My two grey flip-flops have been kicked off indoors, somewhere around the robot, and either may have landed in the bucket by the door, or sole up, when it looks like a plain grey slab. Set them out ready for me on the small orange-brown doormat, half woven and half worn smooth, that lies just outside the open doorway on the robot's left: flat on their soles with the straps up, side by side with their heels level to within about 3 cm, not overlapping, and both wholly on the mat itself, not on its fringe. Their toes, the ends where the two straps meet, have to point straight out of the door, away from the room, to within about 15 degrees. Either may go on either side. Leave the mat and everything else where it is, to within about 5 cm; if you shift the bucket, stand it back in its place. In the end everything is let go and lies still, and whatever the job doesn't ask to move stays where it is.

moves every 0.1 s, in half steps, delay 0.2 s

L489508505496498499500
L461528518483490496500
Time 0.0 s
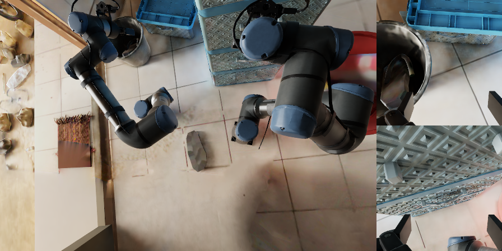C576 R528650336513587547597499475088 L372687401509587548598502480087

L422556534466480494500
L388584547451472494500
L369610552441470494500
L361626547435468496500
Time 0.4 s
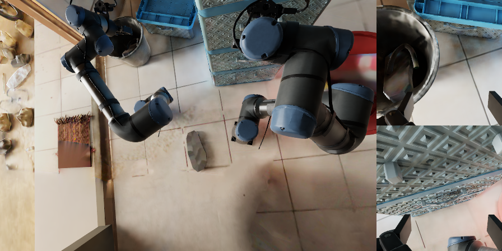C576 R528650336513587547597499475088 L364693405507593536599497487087

L368632540435470498500
L382626530442476500500
L408606519455482501500
L441570511469490502500
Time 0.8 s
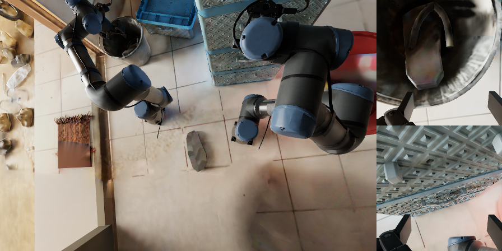C576 R528650336513587547597499475088 L340716413506600498599494508087

L474530502486494501500
L492506502
hold
hold
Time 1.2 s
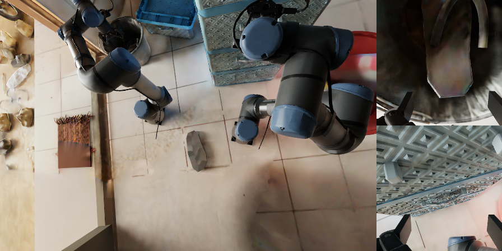C576 R528650336513587547597499475088 L330728415506598481599497516087

hold
L503536495501500498500
L511606479503496495500
L516634467505494495500
L513586476503496497500
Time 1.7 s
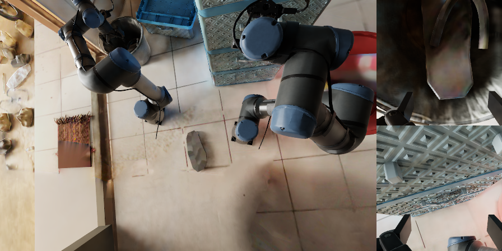C576 R528650336513587547597499475088 L330732414507598482599496516087

L502522493
hold
hold
hold
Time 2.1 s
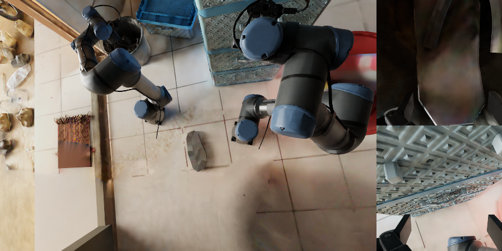C576 R528650336513587547597499475088 L332745411509598484598494518087

L500502498
L499504496498500499500
L499504496
L501504496
L500504498
L500506498
L500506498
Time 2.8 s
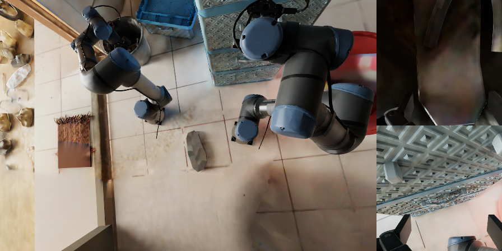C576 R528650336513587547597499475088 L332746410510598483598493518087

L501506498
L501506498
L500506498
L500506498
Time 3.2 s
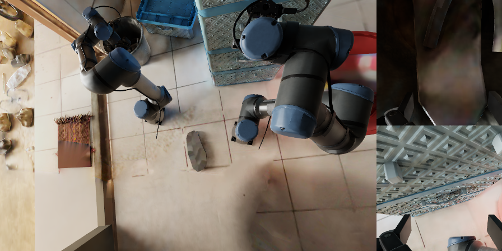C576 R528650336513587547597499475088 L332747410510598483598493518087

L500508498
L501508498
L501508498
L501506498
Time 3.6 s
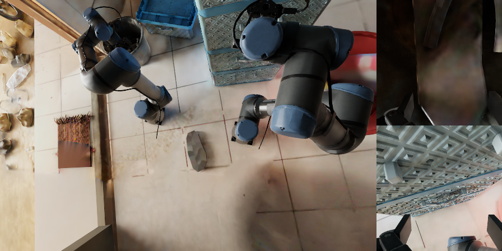C576 R528650336513587547597499475088 L332748410510598483598493518087

L501506498
L500506498
L500508498
L500508500
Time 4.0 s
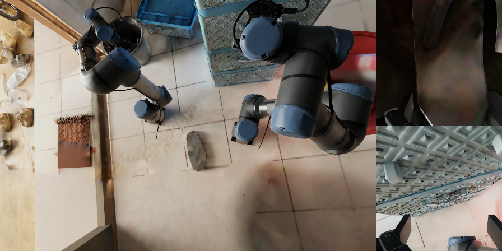C576 R528650336513587547597499475088 L332749410510598483598493518087

L501508498
L501506498
L501506498
L502506500
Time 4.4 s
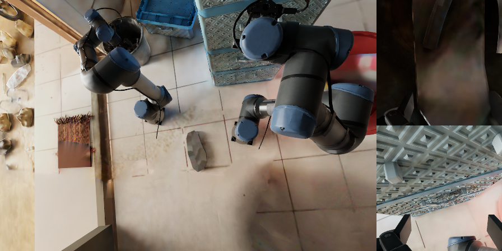C576 R528650336513587547597499475088 L332750409510598483598493518087

L502506500
L501508498
L501506498
L501508498
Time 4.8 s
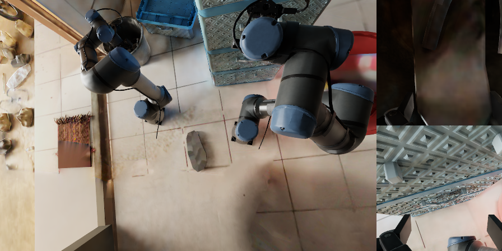C576 R528650336513587547597499475088 L332751409510598483598493518087

L500506498
L500506500
hold
hold
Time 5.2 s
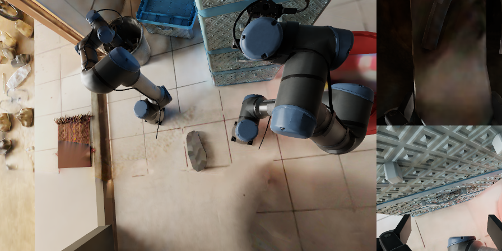C576 R528650336513587547597499475088 L332751409510598483598493518087

hold
hold
L501500498500500500460
L501500498500500500460
L502500500500500500460
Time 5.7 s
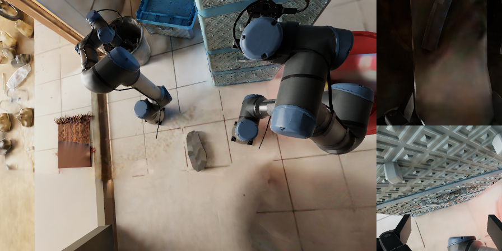C576 R528650336513587547597499475088 L332752409510598483598493518087

L500498500500500500466
L500498500500500500466
L500498500500500500466
L500482500
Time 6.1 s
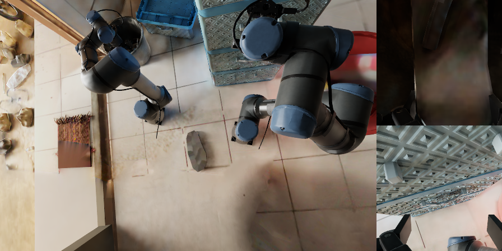C576 R528650336513587547597499475088 L332752409510598483598493518079

L499464502
L497432503
L497414505
L497400503
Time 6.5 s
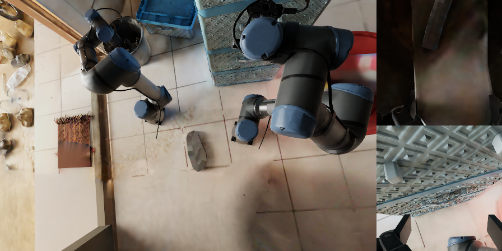C576 R528650336513587547597499475088 L332748409510598482598493518079

L495402505
L495402503
L495402503
L497402503
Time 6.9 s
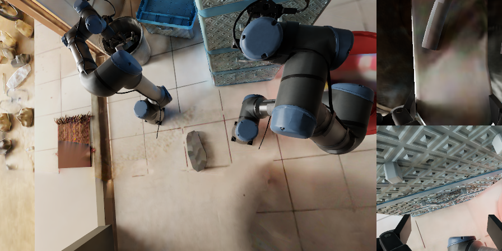C576 R528650336513587547597499475088 L332731410510598482598493518079

L495402505
L495402503
L495404503
L497404503
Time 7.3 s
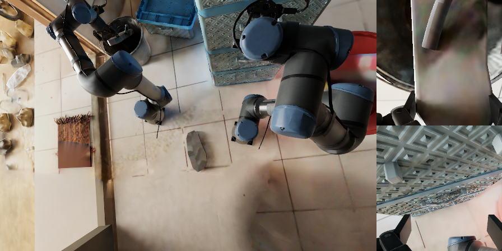C576 R528650336513587547597499475088 L331713410510598483598493518079

L495404505
L495404503
L495404503
L498440500
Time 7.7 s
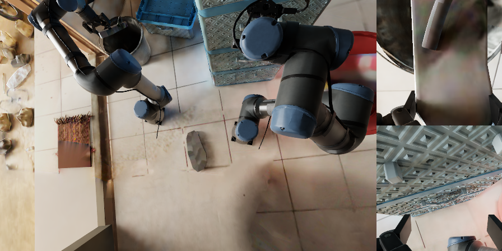C576 R528650336513587547597499475088 L330695411510598483598493518079

L499474502
hold
hold
hold
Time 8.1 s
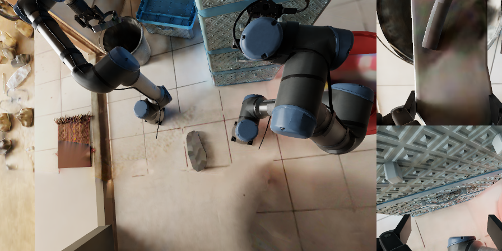C576 R528650336513587547597499475088 L330686411510598483598493518079

hold
L493500498
L472502488504494501490
L442504475509486502490
L411508458511476503490
L388512442514470505490
L369514422516464506490
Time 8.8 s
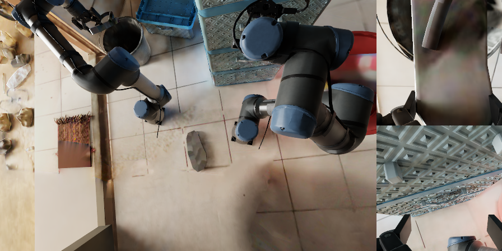C576 R528650336513587547597499475088 L323686409510599486597494523079

L356516402519460510490
L350516379518456514490
L351520358518452516490
L358520338517450518490
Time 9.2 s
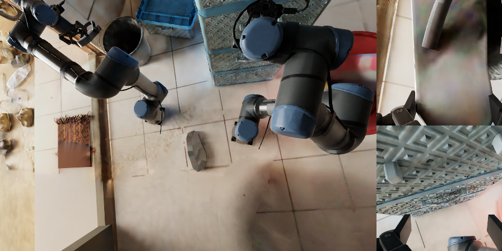C576 R528650336513587547597499475088 L299689394507600499589495544079

L368522321516448521490
L385522306512450524490
L404522297511450526490
L425522294509450527490
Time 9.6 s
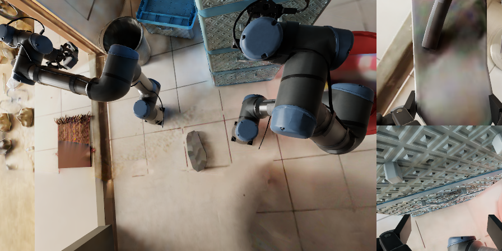C576 R528650336513587547597499475088 L273693364493599509571499570079

L447522299504452526490
L468522306501454522490
L484520322499458521490
L499518339497462519490
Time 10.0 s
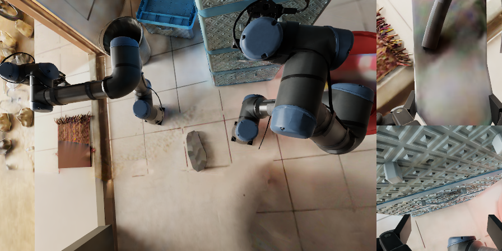C576 R528650336513587547597499475088 L260697327474596508546505589079

L507516364496468517490
L511514390495474514490
L512512418497482511490
L510508450498488507490
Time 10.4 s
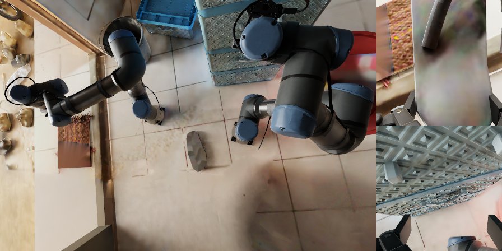C576 R528650336513587547597499475088 L259700299461592499523511597079

L505504480
hold
hold
hold
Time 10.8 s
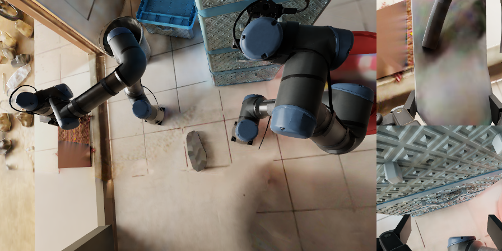C576 R528650336513587547597499475088 L261701290458591495516513598079

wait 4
L489504490
L460518463502496501490
L420542421505490503490
L387568380507484504490
L371596347510482506490
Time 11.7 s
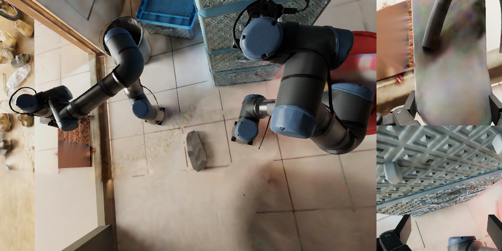C576 R528650336513587547597499475088 L256703286457590495514512598079

L367622325510480508490
L379646316510480508490
L401660319510478508490
L425664331510480508490
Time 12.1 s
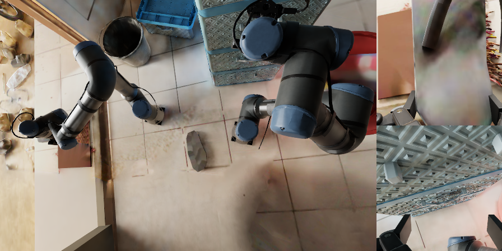C576 R528650336513587547597499475088 L234721259454589495503507600079

L449652354508482506490
L468624390505488505490
L485580432503492503490
L492536469
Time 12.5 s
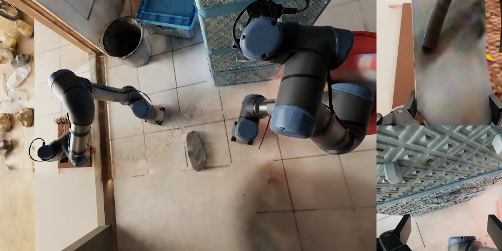C576 R528650336513587547597499475088 L220750230451587494491501600079

L498508490
hold
hold
hold
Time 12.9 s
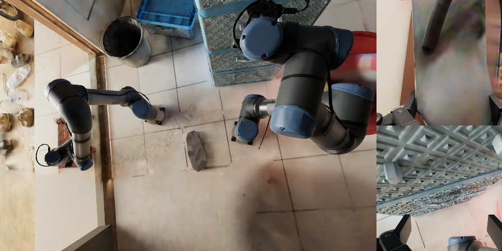C576 R528650336513587547597499475088 L219757224450587494488500599079

L500524498
L499580496
L502628501
L505620503
L505564505
L502520501
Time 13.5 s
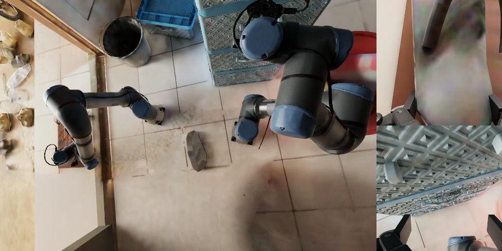C576 R528650336513587547597499475088 L219772224450587494488500599079

hold
hold
hold
L500504500
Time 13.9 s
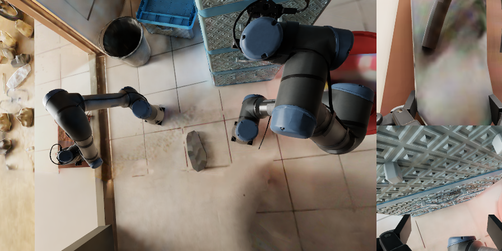C576 R528650336513587547597499475088 L219777224450587494488500599078

L500506500
L500506500
L502506500
L502506500
L502508500
L500508500
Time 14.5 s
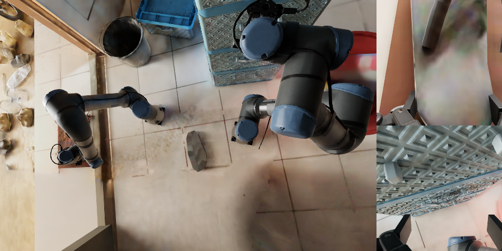C576 R528650336513587547597499475088 L219778224450587494488500599078

L500506502
L500506502
L500506502
L500508500
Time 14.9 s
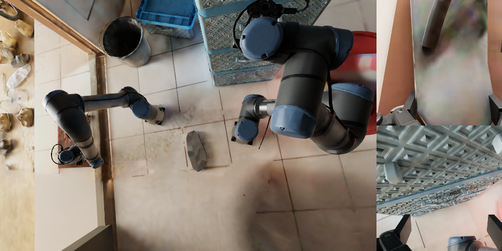C576 R528650336513587547597499475088 L219779224450587494488500599078

L500508500
L500508502
L500500500
hold
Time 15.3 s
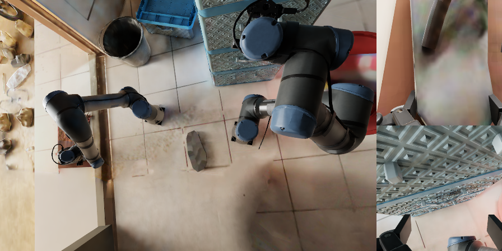C576 R528650336513587547597499475088 L219780224450586494488500599078

hold
hold
L500498500500500500514
L500498500500500500509
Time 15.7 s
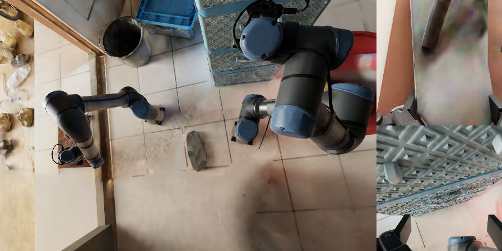C576 R528650336513587547597499475088 L219780224450586494488500599078

L500496500500500500509
L500496500500500500507
L500474500
L500454500
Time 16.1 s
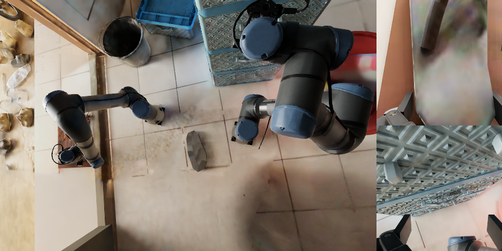C576 R528650336513587547597499475088 L219779224450587494488500599087

L500414498
L498394499
L498374499
L498372500
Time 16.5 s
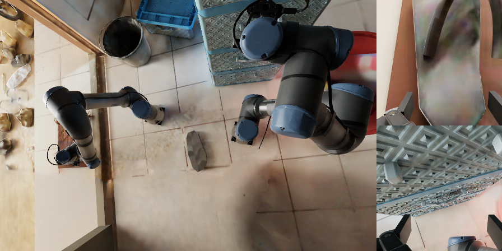C576 R528650336513587547597499475088 L220769224450587494488500599087

L500416500
L500464500
hold
hold
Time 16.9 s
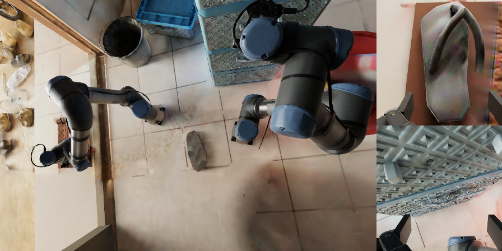C576 R528650336513587547597499475088 L219750224450586494488500599087

R489506499
R456522497496496501500
R409548492490490502500
R363576481485484506500
R328604465481480505500
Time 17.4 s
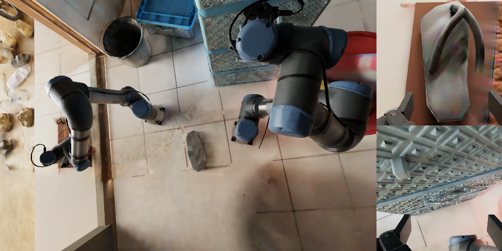C576 R524653336511588546597500477088 L219751224450586494488500599087

R308628443477476506500
R300650418474474504500
R306668392472472503500
R320684368469470502500
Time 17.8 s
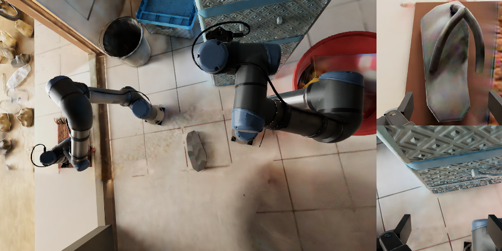C576 R493672329503593536599501490088 L219751224450586494488500599087

R347694351469470500500
R379694341468470498500
R413690336470470495500
R448676342472472495500
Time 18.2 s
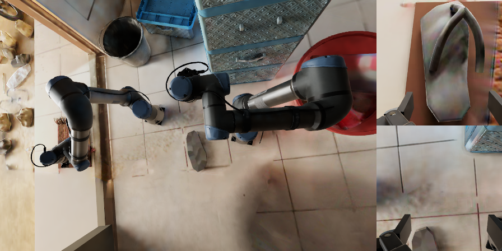C576 R461706304497598517600502508088 L219751224450586494488500599087

R476660355476474494500
R498638377478478493500
R512614402482482494500
R517584428486486495500
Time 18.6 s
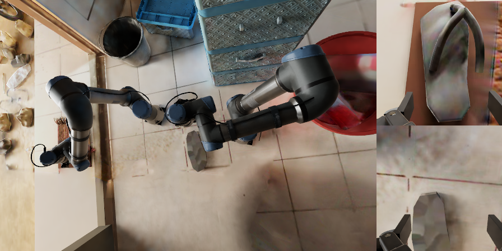C576 R452737277498600499597502525088 L219751224450586494488500599087

R514550457493492496500
R506522482
R501506496
hold
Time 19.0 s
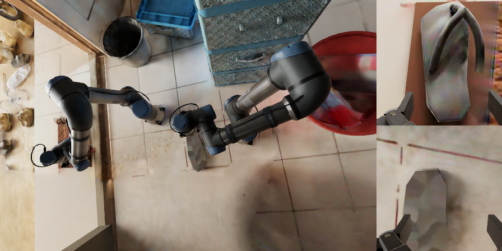C576 R454751265502600491595501533088 L219751224450586494488500599087

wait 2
R495510497
R482532494502500501500
R465566490504500501500
R454596489509500502500
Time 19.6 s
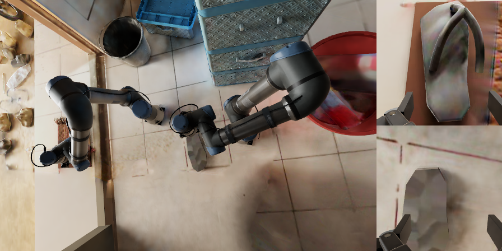C576 R453752264502600491595501533088 L219751224450586494488500599087

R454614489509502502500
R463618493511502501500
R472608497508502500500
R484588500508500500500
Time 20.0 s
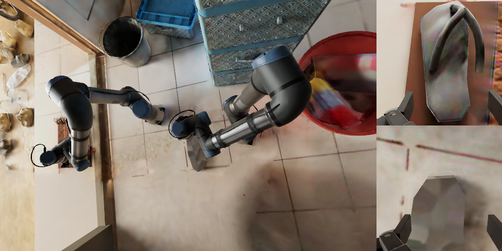C576 R446769262500600496595501532088 L219751224450586494488500599087

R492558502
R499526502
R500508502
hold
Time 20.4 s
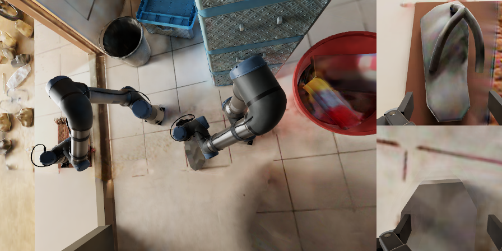C576 R443784262500600500595500532088 L219751224450586494488500599087

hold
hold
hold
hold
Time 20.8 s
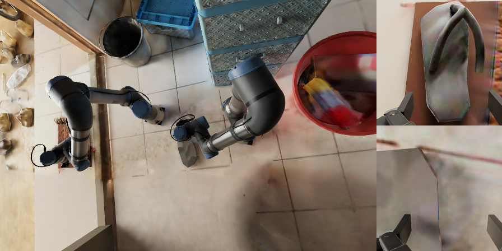C576 R443784262500600500595500532088 L219751224450586494488500599087

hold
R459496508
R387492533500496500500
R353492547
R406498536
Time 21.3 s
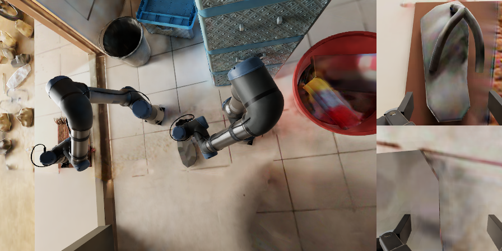C576 R438784263500600500595500532088 L219751224450586494488500599087

R472500511
hold
hold
hold
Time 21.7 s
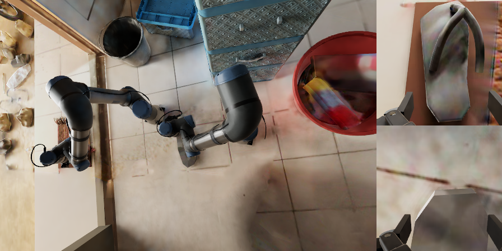C576 R423784268500600500594499534088 L219751224450586494488500599087

R500500498
R500502498
R501504498
R502506500
R502506500
R502506500
R502506500
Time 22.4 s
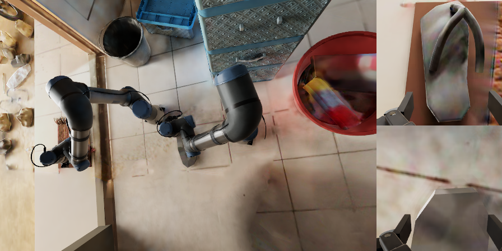C576 R423784268500600500594500534088 L219751224450586494488500599087

R502508500
R500508500
R502508500
R502508501
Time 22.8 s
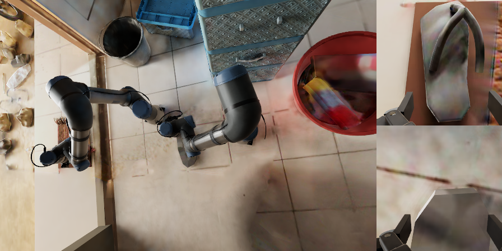C576 R423785268500600500594500534088 L219751224450586494488500599087

R502508501
R500508500
R500508500
R502508501
